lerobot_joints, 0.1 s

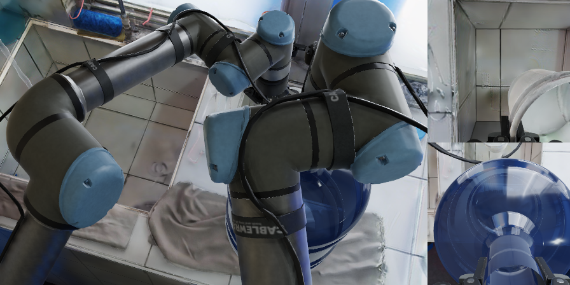R joints -67 -66 -82 -122 91 23, 292 -320 684, 0 0 -100, 0 -100 0, 51. L joints -122 -133 -62 -75 87 -32, 572 -235 306, 0 -7 -100, 0 -100 7, 8. Camera -93 -261 1452, 42 11 -90, 25 -97 0
{"right_j1.pos": -66.8, "right_j2.pos": -66.4, "right_j3.pos": -82.1, "right_j4.pos": -122.3, "right_j5.pos": 91.4, "right_j6.pos": 22.8, "right_grip.pos": 59, "left_j1.pos": -122.5, "left_j2.pos": -132.7, "left_j3.pos": -62.1, "left_j4.pos": -74.5, "left_j5.pos": 86.5, "left_j6.pos": -32.4, "left_grip.pos": 9}

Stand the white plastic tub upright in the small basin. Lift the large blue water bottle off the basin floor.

{"right_j1.pos": -65.7, "right_j2.pos": -63.4, "right_j3.pos": -87.4, "right_j4.pos": -120.3, "right_j5.pos": 91.4, "right_j6.pos": 23.9, "right_grip.pos": 12, "left_j1.pos": -124.6, "left_j2.pos": -138.0, "left_j3.pos": -63.1, "left_j4.pos": -68.3, "left_j5.pos": 86.6, "left_j6.pos": -34.9, "left_grip.pos": 0}
